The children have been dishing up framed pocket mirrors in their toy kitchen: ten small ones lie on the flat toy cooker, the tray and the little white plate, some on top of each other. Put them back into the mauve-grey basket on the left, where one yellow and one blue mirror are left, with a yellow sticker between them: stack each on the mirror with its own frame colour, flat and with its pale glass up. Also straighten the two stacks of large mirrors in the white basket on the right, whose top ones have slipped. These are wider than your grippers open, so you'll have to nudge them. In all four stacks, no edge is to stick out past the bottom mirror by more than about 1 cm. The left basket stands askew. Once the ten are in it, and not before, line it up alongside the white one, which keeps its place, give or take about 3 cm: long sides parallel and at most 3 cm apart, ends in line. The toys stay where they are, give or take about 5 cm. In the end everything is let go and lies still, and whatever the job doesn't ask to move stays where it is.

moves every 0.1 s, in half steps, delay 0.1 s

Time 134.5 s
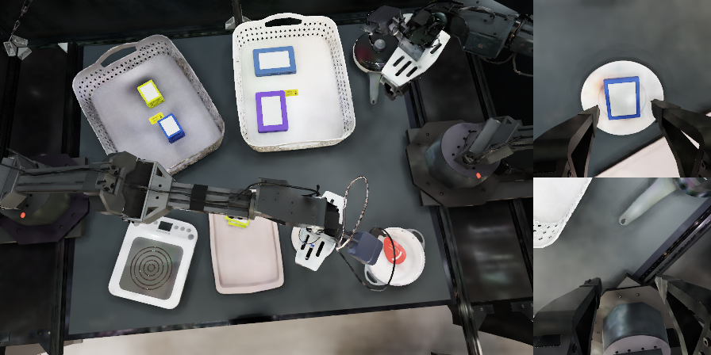C574 R569674351500600498571501570052 L528698277516599496459503409052

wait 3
L496510502
L494518503502498502500
L494528503502498504500
L497532506502496504500
L498532502501498506500
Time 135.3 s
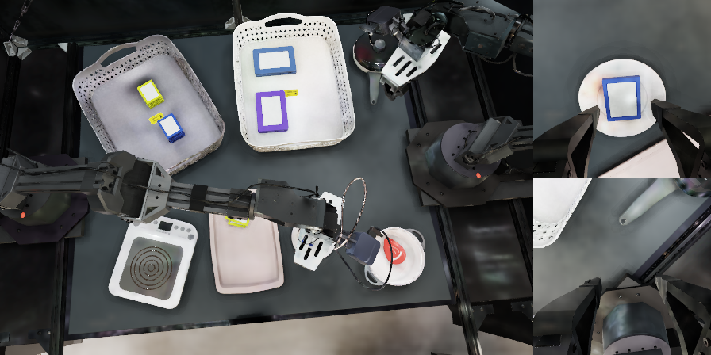C574 R569674351500600498571501570052 L527700277515599496459503409052

L498532502501498506500
L498528502
L498522502
L498522502
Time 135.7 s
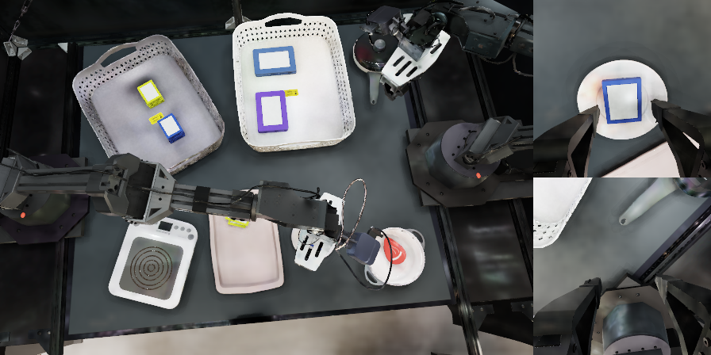C574 R569674351500600498571501570052 L527702277514599497460502408052

L498522502
L498522502
L498516502
L500508502
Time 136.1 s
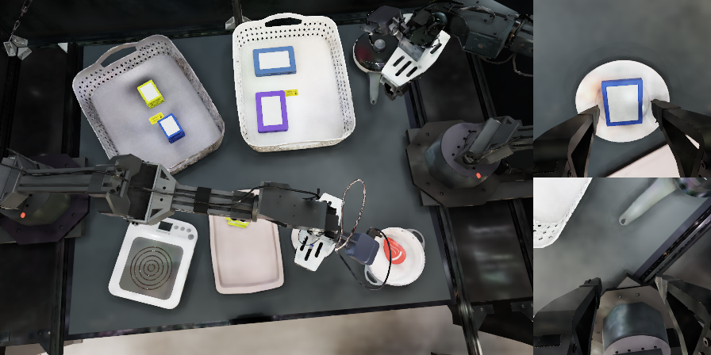C574 R569674351500600498571501570052 L527703277513599497460502408052

L500506502
hold
hold
hold
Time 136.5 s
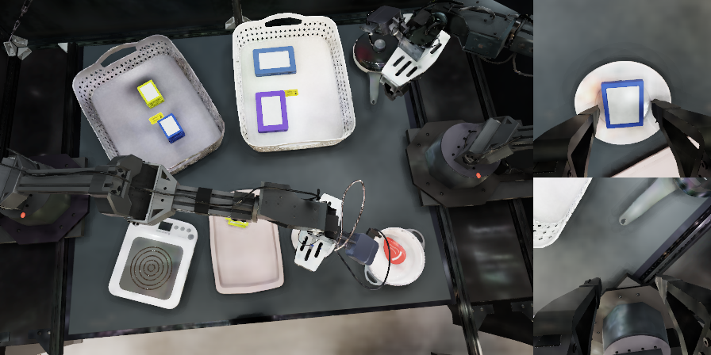C574 R569674351500600498571501570052 L527704277513599497460502408052

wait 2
L500500500500500500482
L500500500500500500482
L500500500500500500489
L500500500500500500494
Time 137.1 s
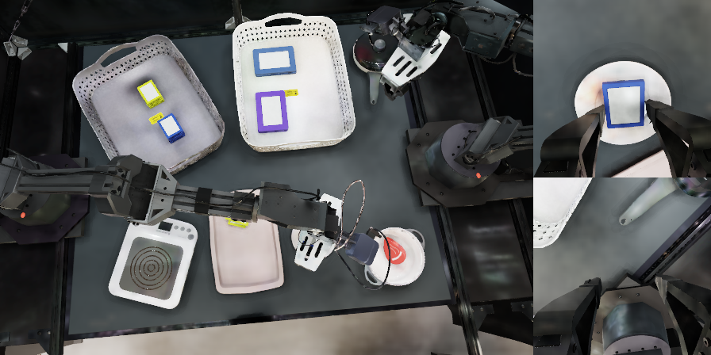C574 R569674351500600498571501570052 L527704277513599497460502408040

L500500500500500500494
L500500500500500500495
L500490500500500500505
L500482500
L489466507500504500500
L481456514500508502500
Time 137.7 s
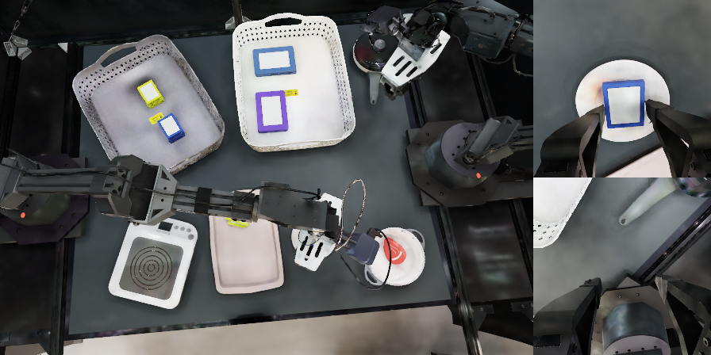C574 R569674351500600498571501570052 L526704277512599497460502408040

L454438540500512500500
L430428562500516498500
L403430585500518496500
L384440597500520498500
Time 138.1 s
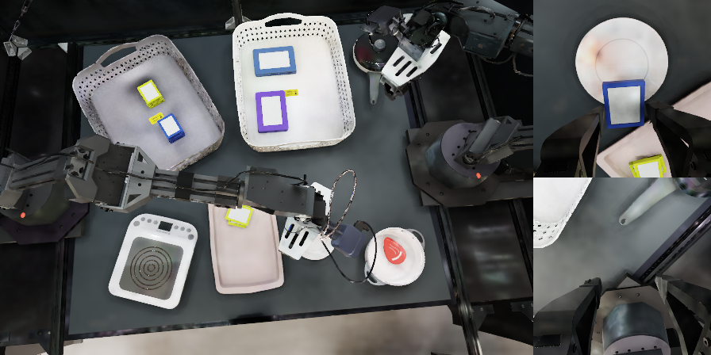C574 R569674351500600498571501570052 L517697284510599497452502412040

L374446602500520500500
L370450602500520500500
L368456598500520500500
L366460596500522500500
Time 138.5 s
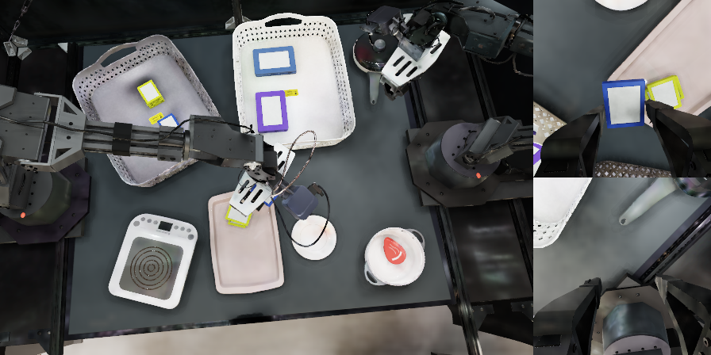C574 R569674351500600498571501570052 L496688301509599496440502420040

L366466596500522502500
L366474598500520504500
L364488597498520504500
L362496597498520504500
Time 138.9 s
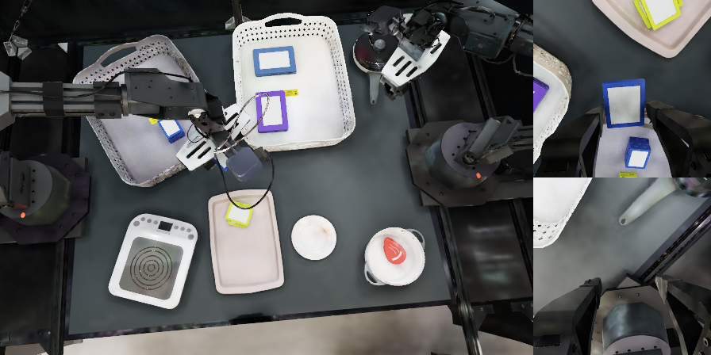C574 R569674351500600498571501570052 L474682319508600495429502430040

L367514592498518504500
L373526586498518504500
L397538568498518504500
L417544552498516504500
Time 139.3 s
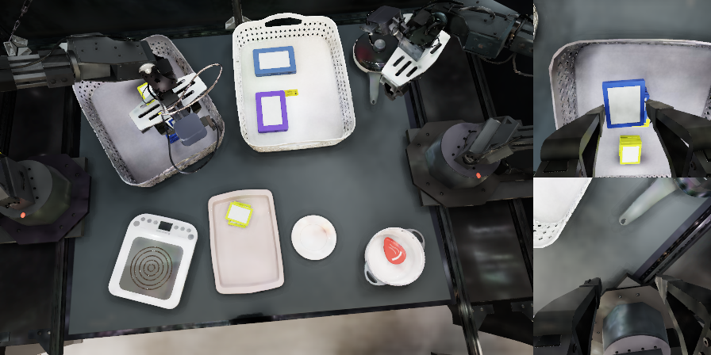C574 R569674351500600498571501570052 L452682336507600494420502440040

L445540529498514504500
L463534512496512504500
L478522500496506504500
L486516495496502504500
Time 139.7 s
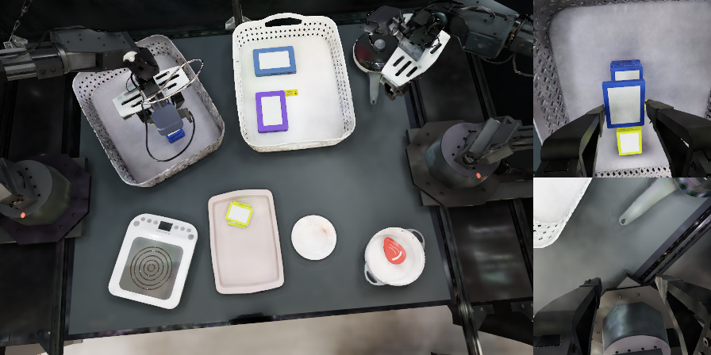C574 R569674351500600498571501570052 L444687343506600494416502447040

L491512493
L493512493
L493512493
L493512493
L493510493
L494510497
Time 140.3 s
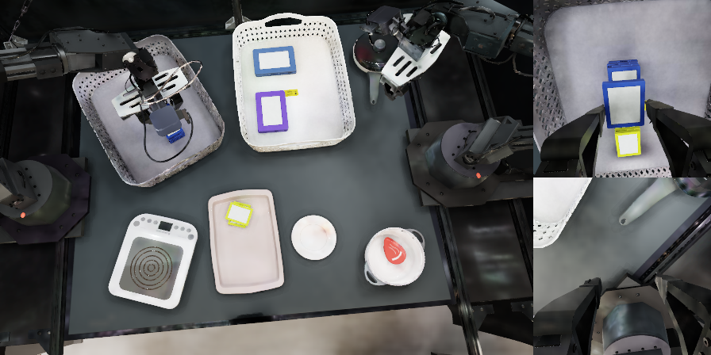C574 R569674351500600498571501570052 L443688342506600493415501447040

L496506498
L498504500
hold
hold
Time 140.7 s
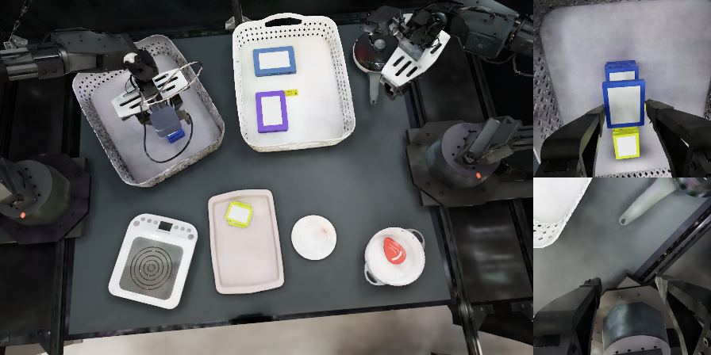C574 R569674351500600498571501570052 L442689342505600492415500447040

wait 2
L498514500
L498528500
L500538502502498500500
L502546502
L500534502
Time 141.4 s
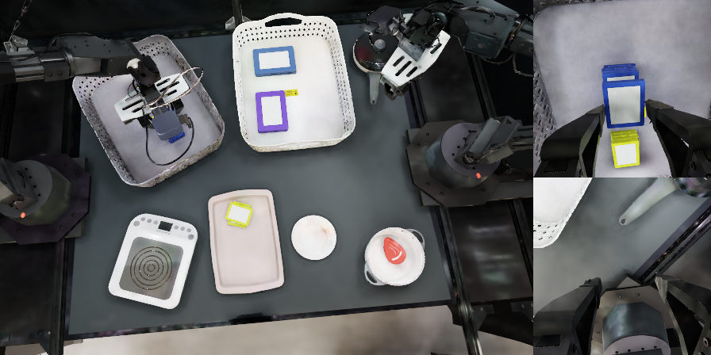C574 R569674351500600498571501570052 L442694342504600492415499447040

L500520500502498500500
L500508500
hold
hold
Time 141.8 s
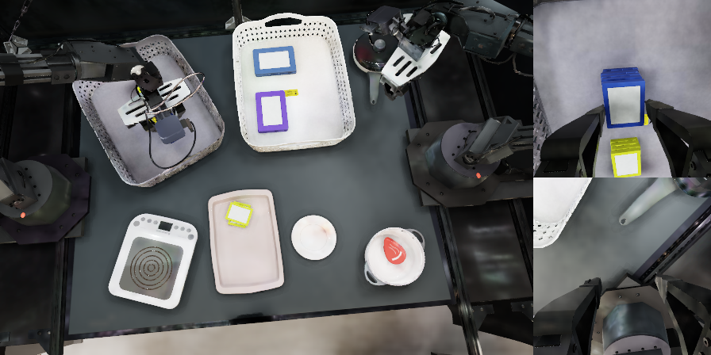C574 R569674351500600498571501570052 L442697342504600492416499446040

hold
hold
hold
L500500500500500500514
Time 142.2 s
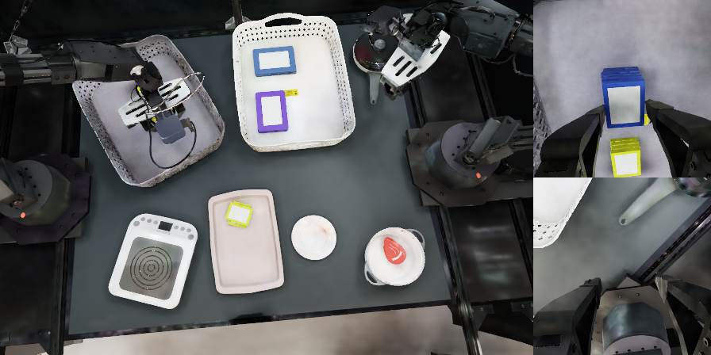C574 R569674351500600498571501570052 L442697342504600493416500446040

L500500500500500500513
L502500500500500500509
hold
hold
